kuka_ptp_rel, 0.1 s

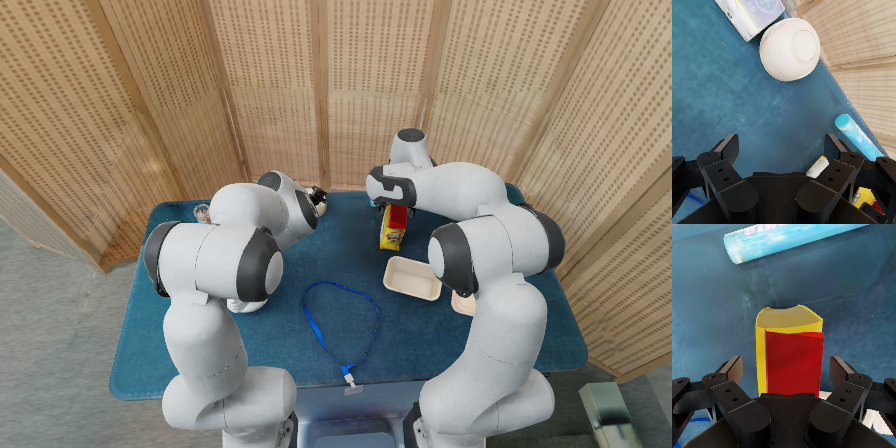R joints 7 19 3 -114 -1 133 -25, 595 -141 156, 0 0 -100, -15 -99 0, 85. L joints 4 12 -18 -135 -42 170 -67, 586 119 162, 39 -27 -88, 64 -60 47, 85. Camera -176 32 1198, 57 1 -82, 1 -100 -1

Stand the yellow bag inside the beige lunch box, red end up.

R: PTP_REL {A1 0.00, A2 0.30, A3 -0.02, A4 0.00, A5 -0.02, A6 0.32, A7 -0.01}
L: GRIP(85.0)
